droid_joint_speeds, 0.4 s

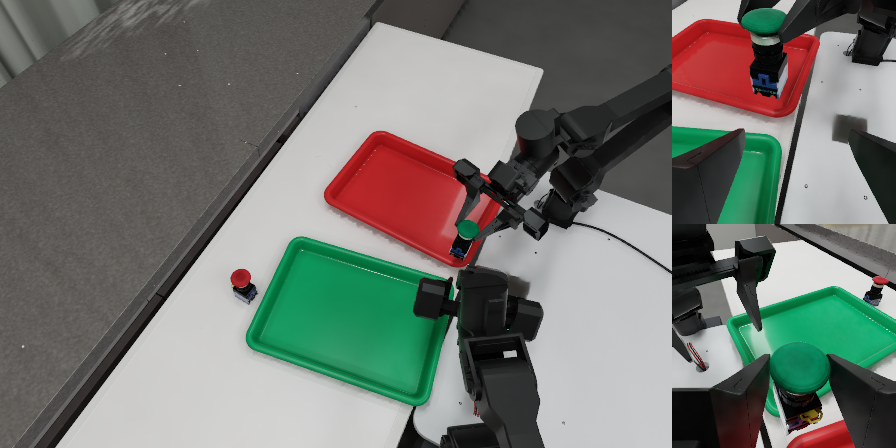R joints 50 47 27 -6 -18 -8, 148 -26 172, 30 86 -41, 94 -33 0, 34. L joints -55 36 32 -30 17 11, 103 60 140, 23 -81 -54, -96 -27 -1, 71. Camera 122 497 874, 28 -49 -83, -87 -49 0

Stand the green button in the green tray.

[0.20, 0.09, 0.02, 0.06, -0.05, -0.03, 1.00, 0.00, 0.00, 0.00, 0.00, 0.00, 0.00, 0.19]
